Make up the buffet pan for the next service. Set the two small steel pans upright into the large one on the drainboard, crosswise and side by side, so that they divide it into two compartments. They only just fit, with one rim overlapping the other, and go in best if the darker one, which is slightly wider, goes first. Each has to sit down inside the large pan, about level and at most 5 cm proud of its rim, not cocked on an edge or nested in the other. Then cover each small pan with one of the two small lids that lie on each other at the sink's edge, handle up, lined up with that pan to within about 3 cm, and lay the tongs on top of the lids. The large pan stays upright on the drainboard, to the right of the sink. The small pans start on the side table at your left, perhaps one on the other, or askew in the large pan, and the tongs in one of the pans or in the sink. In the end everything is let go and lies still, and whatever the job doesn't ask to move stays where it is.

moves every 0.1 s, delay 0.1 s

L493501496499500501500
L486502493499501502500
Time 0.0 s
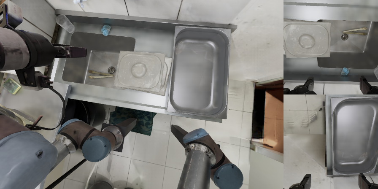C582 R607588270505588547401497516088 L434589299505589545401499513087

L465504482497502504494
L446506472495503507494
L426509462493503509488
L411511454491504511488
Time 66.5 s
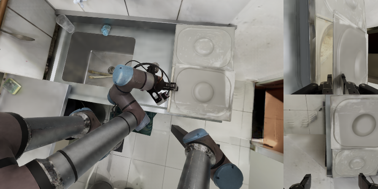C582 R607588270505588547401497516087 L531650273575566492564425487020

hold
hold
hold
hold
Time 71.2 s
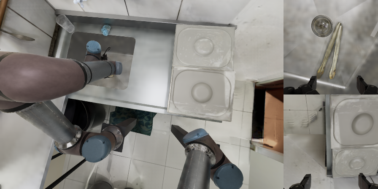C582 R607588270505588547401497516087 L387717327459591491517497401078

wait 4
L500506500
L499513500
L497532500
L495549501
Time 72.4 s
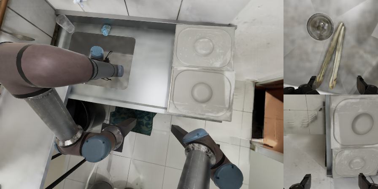C582 R607588270505588547401497516087 L385733326459591490517497401078

L493563500
L494553500
L496539500
L497528500
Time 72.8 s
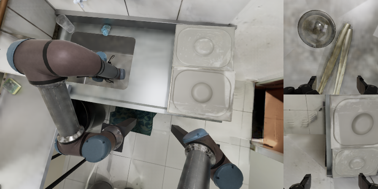C582 R607588270505588547401497516087 L384749326459590490516497401078

L498517500
L499510501
L499505501
L500503501
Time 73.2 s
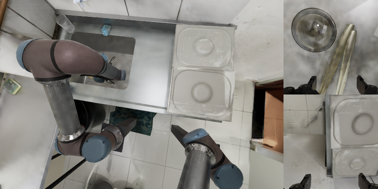C582 R607588270505588547401497516087 L383754326459590490516497401078

hold
hold
hold
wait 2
L500500501500501500460
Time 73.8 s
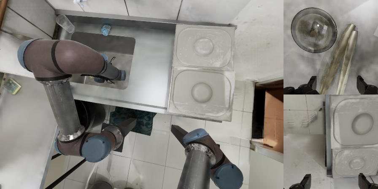C582 R607588270505588547401497516087 L383755326458590491516497401078

L500501500500501500460
L500501500500501500460
hold
L500501500500500500460
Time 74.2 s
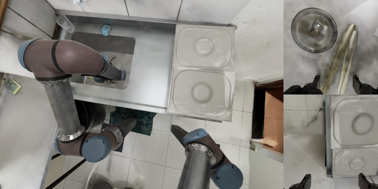C582 R607588270505588547401497516087 L383755327458590491516497401065

L500501499500500500460
L501499498500500500461
L501499498500500500461
L501496498500500500469
